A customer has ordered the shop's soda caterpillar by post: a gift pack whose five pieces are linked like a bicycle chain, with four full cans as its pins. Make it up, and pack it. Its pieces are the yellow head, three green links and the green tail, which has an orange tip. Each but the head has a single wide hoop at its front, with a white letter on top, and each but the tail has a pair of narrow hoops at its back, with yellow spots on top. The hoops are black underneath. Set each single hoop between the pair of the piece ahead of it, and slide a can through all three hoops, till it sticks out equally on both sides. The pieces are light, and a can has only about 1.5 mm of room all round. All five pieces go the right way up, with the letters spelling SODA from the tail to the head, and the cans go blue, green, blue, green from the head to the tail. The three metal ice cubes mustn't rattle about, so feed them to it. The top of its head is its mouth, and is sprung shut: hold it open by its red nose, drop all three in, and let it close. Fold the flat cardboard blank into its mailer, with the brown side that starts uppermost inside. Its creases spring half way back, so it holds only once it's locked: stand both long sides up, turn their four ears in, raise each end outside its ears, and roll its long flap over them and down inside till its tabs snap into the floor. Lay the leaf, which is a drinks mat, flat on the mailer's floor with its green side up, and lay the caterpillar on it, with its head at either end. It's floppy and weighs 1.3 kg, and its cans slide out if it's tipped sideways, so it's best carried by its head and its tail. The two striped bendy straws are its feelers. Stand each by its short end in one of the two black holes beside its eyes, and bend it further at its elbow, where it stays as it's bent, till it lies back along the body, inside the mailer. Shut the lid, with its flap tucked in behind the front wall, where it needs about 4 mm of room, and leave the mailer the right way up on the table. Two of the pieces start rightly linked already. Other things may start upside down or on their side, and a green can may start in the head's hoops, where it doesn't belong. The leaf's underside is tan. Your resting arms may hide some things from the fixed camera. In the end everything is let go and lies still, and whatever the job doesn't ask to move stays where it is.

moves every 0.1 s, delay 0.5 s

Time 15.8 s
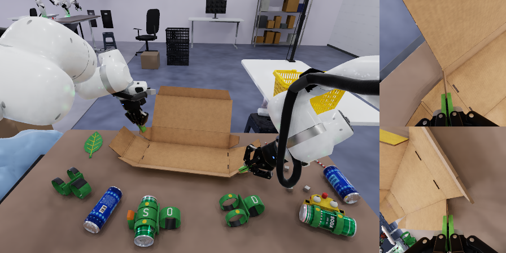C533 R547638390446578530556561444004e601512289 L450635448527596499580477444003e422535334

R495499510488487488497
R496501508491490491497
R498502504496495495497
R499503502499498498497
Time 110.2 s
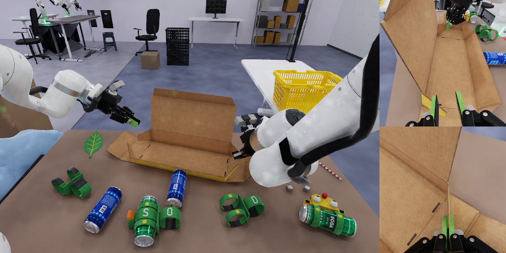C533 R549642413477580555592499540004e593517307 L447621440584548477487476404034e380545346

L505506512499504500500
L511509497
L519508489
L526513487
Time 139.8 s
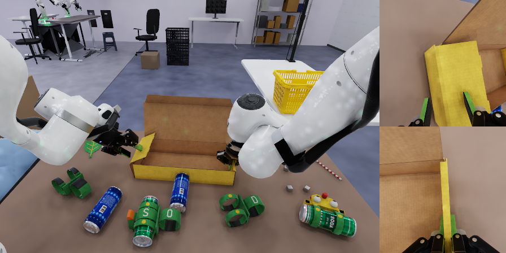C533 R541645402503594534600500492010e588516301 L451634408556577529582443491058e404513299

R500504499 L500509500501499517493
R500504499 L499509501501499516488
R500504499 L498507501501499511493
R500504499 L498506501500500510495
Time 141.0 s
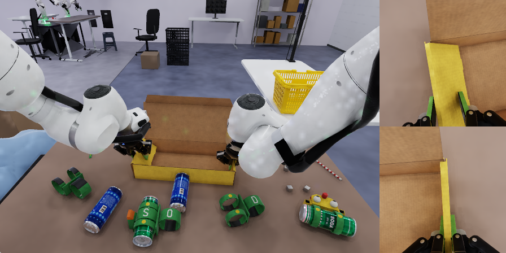C533 R541645402503594534600500492010e588516301 L455641408514593533599489489039e405514303

R501504499 L498506501
R501503499 L496505501500500500476
R501503499 L494504501500500501476
R501504500 L493504501500499501480
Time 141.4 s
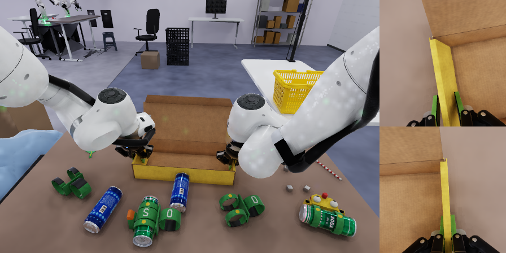C533 R541645402503594534600500492010e588516301 L453644408504594534599500490029e405515306

R502504500 L496503501500500500489
R503504500 L497503500500500500490
R503503500 L497503500500500500490
R503503500 L497503500500500500490
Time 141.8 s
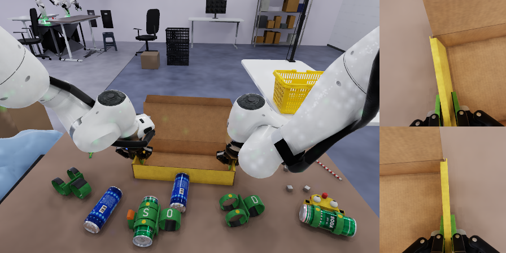C533 R541645401503594534600500492010e588516301 L452645408504594534599500489015e405516307

R503504500 L497503500
R503504500 L497503500
R503503500 L497503500
R503503500 L497503500
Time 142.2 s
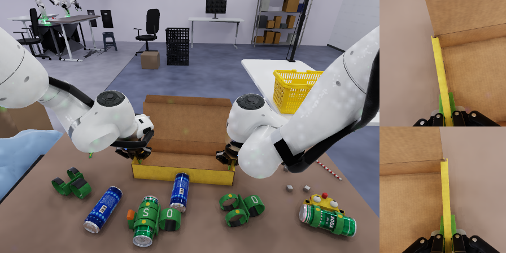C533 R541645401502594534600500492010e588516301 L451645408504594534599500490009e405516307

R503501507 L500502505
R504499514500499500491 L502500510500499500490
R506499524500498500491 L505500518
R507499526 L506500520500498500490
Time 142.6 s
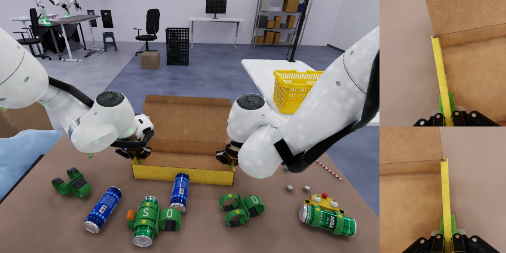C533 R541645401502594534600500492010e588516302 L451645408504594535599499489009e405516307

R505499518 L504500514
R504499515500499500491 L503500511
R504499513 L503500510501499500490
R505500516500498500491 L504500512501498500490
R504500513 L503501511
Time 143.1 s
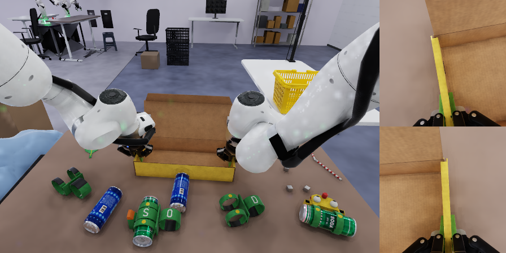C533 R542645407502594534600500494010e587517304 L453645413504594535600499491009e405517310

R502500508 L501500507
R502500507 L501500506
R502500507 L501501506
R503500508 L502501507
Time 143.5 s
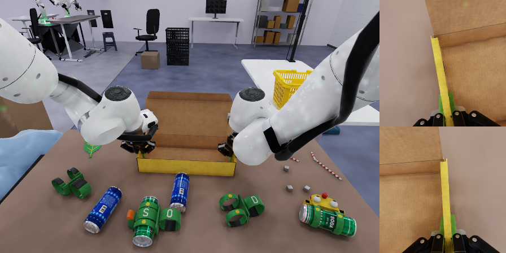C533 R544645414501594534600500495010e586519307 L454645417504594535600499493009e405518314

R503500509500499500491 L502501507500499501490
R503501508 L502501506
R502501505 L501501504
R501501502 L500501502
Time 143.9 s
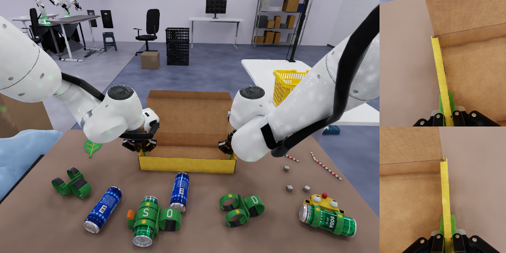C533 R544645417501594534600500496010e586520310 L455645420504594535600499494009e405519316

hold
hold
R501500501500500500523 L500501501500500500522
R501500501500500500523 L500501501500500500522
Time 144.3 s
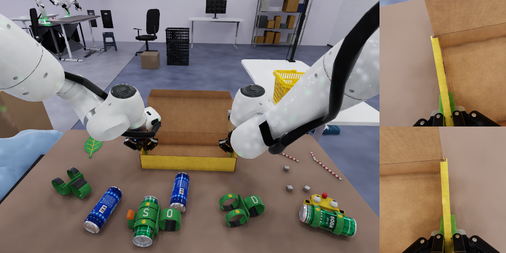C533 R545645420501594534600501497010e585520311 L456645422503594535600499494009e405520317

R501500501500500500522 L500501501500500500522
R500499501500500500513 L500500501500500500512
R499498501
hold
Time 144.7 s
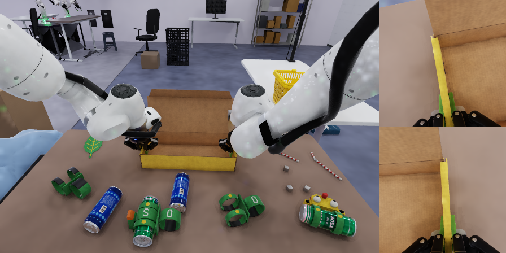C533 R545645420501594534600501497010e585521311 L456645422503594535600499494010e405520318

R500488496 L500489496
R500478493 L500479492
R501458484 L496458484
R502448477 L492446478
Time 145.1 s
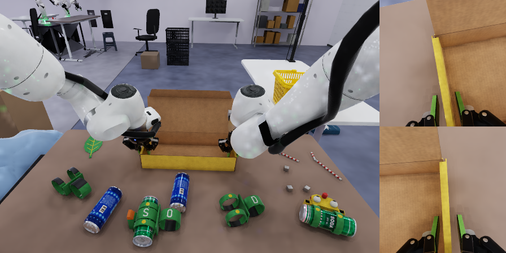C533 R545646420501594534600500497032e586520311 L455645422503594535600499494032e405520317

R517453470488500500500 L470455486495497499500
R533466467475500500500 L452471496490494498500
R537481474473499502500 L440491510488493498500
R533486481479499501500 L441495513489493498500
